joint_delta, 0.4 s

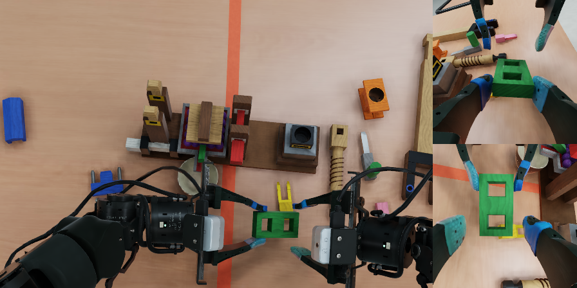R joints 3 50 -48 78 -17 24 33, 178 -106 79, 20 79 -58, 95 -2 30, 51. L joints -16 -14 55 39 30 -19 -59, 184 -51 66, 4 -98 -20, -95 3 -30, 36. Camera 44 4 914, 29 1 -96, 3 -100 0

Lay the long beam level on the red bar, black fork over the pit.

R496506504501502498505502 L526462484567476483530464
